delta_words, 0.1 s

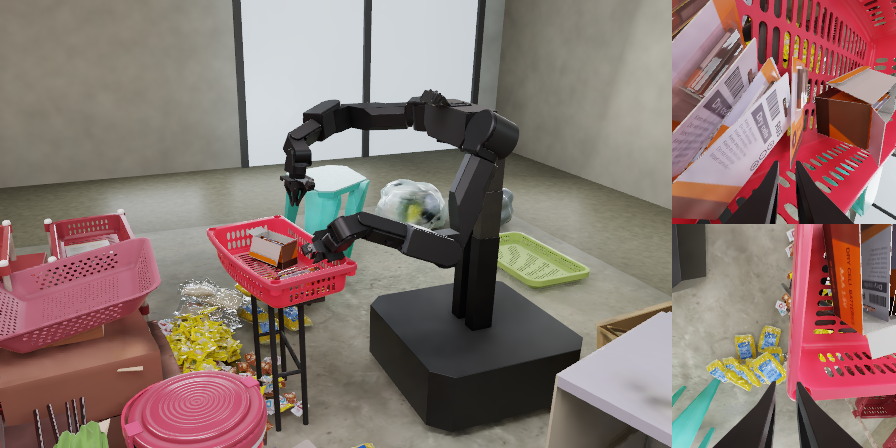R -142 644 1975, -11 99 -2, -85 -11 -52, 15. L -64 730 1685, -52 73 44, -44 -68 59, 13. Camera 797, 0 34 94, 100 0 0

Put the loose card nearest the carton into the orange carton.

R right 0 tipaway 0 open 1 L left 8 down 2 away 6 tipaway 1 cw 1 tipright 1 open 1
